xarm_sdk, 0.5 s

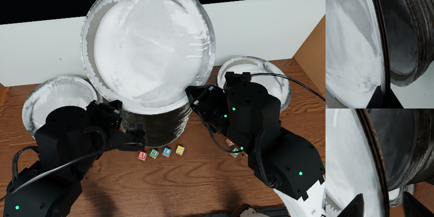R 303 -79 490, 81 40 -42, -22 -46 -86, 38. L 296 105 492, 84 -34 -42, -28 39 -88, 4. Camera 54 11 912, 46 -3 -89, -10 -99 -2
right.set_servo_cartesian([302.9, -79.3, 490.1, -116.0, -16.6, -55.7])
right.set_gripper_position(346)
left.set_servo_cartesian([296.3, 104.6, 491.7, -115.6, 13.4, -118.0])
left.set_gripper_position(40)

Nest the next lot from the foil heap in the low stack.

right.set_servo_cartesian([303.6, -78.5, 488.6, -116.3, -17.0, -55.3])
right.set_gripper_position(2)
left.set_servo_cartesian([296.4, 104.5, 491.3, -115.7, 13.6, -118.1])
left.set_gripper_position(2)
